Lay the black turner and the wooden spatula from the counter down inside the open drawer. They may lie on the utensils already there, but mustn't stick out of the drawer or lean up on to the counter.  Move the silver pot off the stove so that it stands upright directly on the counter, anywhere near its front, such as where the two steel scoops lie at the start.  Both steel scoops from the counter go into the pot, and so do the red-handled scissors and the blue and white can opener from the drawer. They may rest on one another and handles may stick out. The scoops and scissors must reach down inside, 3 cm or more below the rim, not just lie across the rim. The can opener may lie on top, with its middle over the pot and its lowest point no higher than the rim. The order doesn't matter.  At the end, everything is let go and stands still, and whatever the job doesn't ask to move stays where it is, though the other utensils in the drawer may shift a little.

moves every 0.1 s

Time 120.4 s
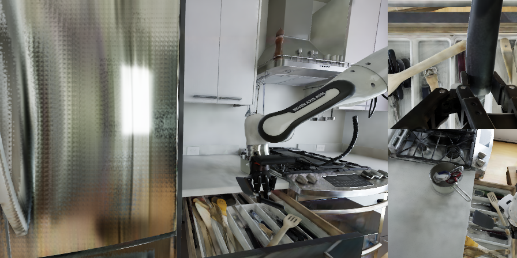C504 R571580375505597476401501483030e656463328

hold
hold
R508511501
R517524502499500500490
R525535504497500499490
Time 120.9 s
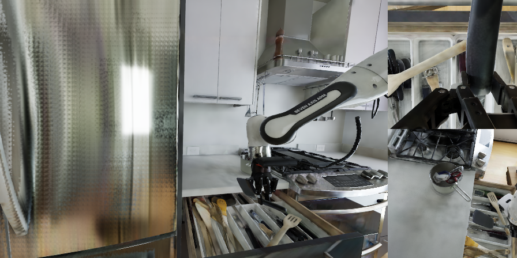C504 R574583375504597476401500483030e657463328

R529540504497500499490
R529542505496500499490
R520532505
R519533507
R519534509498500499490
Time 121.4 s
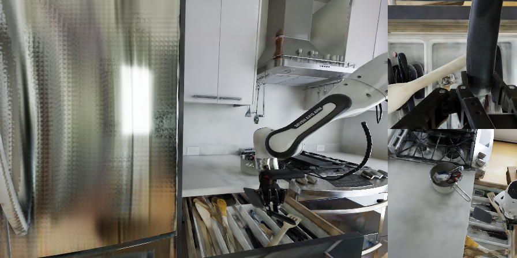C504 R584595376504596473401500483030e656463331

R522539510497500499490
R519542517498500499490
R514543524499501499490
R507534522
R502533524502500499490
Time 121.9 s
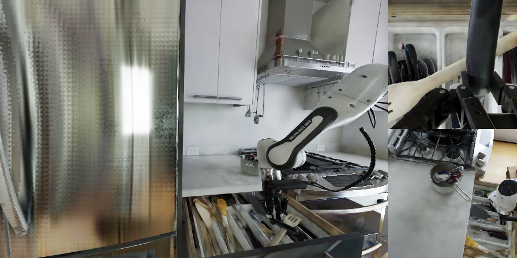C504 R590608381503596473401499485030e651465337

R497532526504499499490
R496531523505499499490
R497531518506498499490
R498524513504498498490
R500516509503498498490
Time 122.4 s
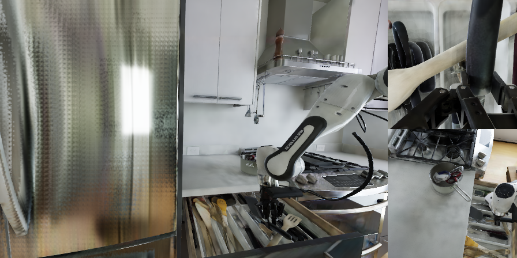C504 R589617386501598479401498485030e646467343

R500510505501499498521
R501507504500499498521
R501506503500499497521
R501506503500499497520
R501505503500499498510
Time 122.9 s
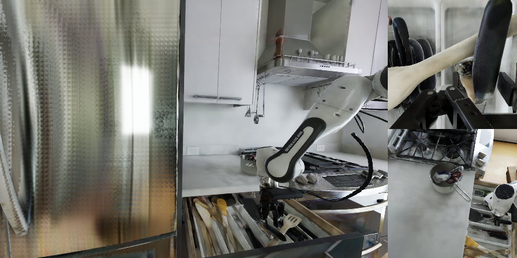C504 R589618387502598480401499483050e645467344

R499504503
R498503503
R498501502
hold
hold
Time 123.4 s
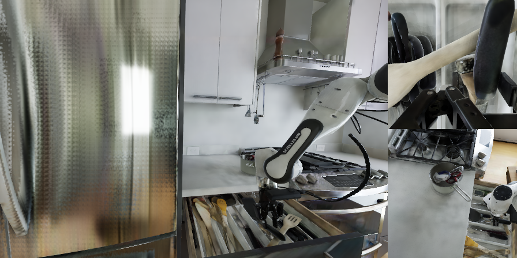C504 R589619388503598479401500483050e644468346

hold
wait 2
R501487499
R501475499
R501456499501500500500
R502440498
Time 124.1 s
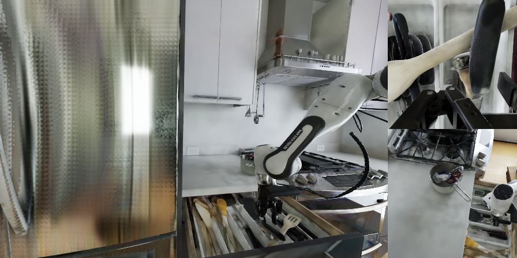C504 R588614388503598480401500483050e647467342

R503429497505500501512
R504424497507500501512
R506423495510500501520
R507425493511500502511
R507429493511500502520
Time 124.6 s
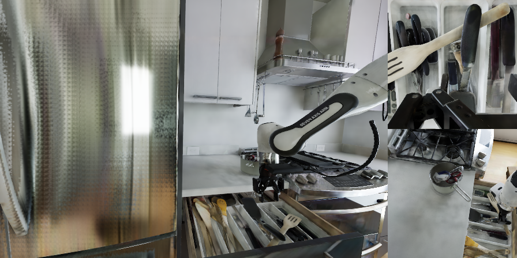C504 R587588390502599490401500483073e661463326

R508433492511500502511
R509445492509500501515
R508455492507500501506
R507473493504500501505
R505487494
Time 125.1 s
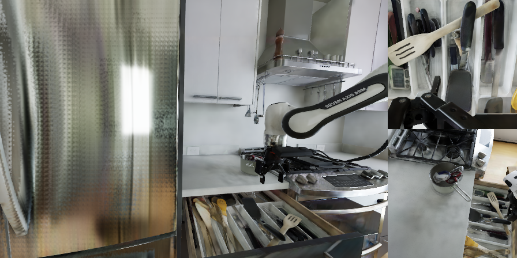C504 R588569390500600501401500484088e671464312

R504496494
R504501494
R504502494
R504502494
R503501495
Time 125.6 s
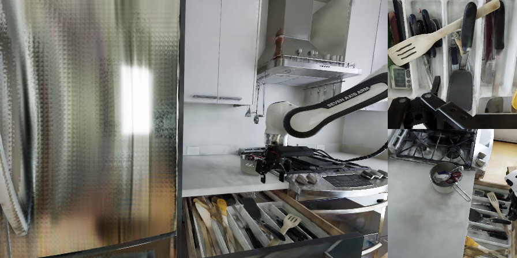C504 R588569389500600501401500484088e672464311

R502499496
R501498497
R500498497
R499499498
R499500498
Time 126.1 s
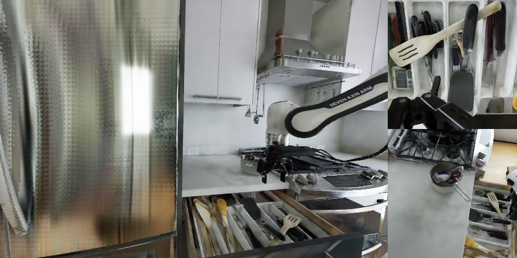C504 R589569388500600501401500484088e673464311

R498501499
R498501499
hold
hold
hold
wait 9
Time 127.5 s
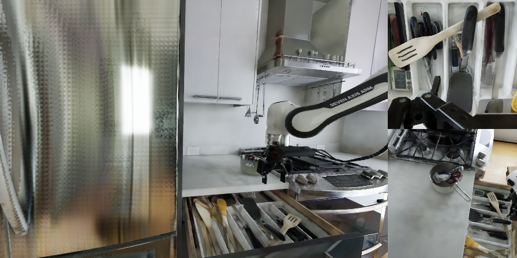C504 R589569388500600500401500484088e673464311

hold
hold
hold
hold
hold
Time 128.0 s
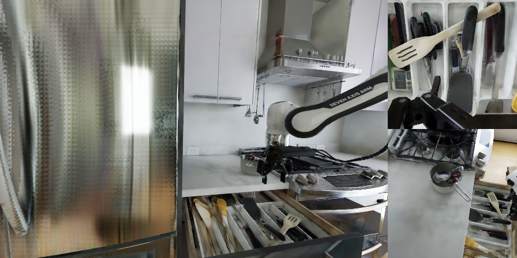C504 R589569388500600500401500484088e673464311

done
